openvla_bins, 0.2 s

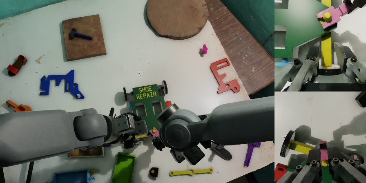R 82 163 864, -7 25 97, -75 62 -22, 13. L 20 154 889, 49 19 85, 20 92 -33, 26. Camera 922, 0 -33 -94

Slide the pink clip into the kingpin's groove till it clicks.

128 128 128 128 128 128 87 128 128 128 128 128 128 93
